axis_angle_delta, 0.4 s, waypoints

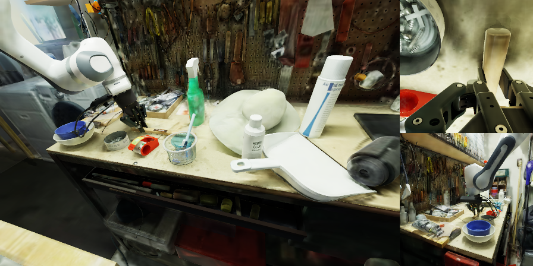R 550 -153 21, 0 -27 -96, 100 1 0, 23. Camera 66 -569 365, 79 27 -55, 28 -96 -8

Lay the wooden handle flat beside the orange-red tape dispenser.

position: 0.2 -0.4 -0.2; rotation: -0.59 0.07 -0.80 1.3; gripper: 0.0
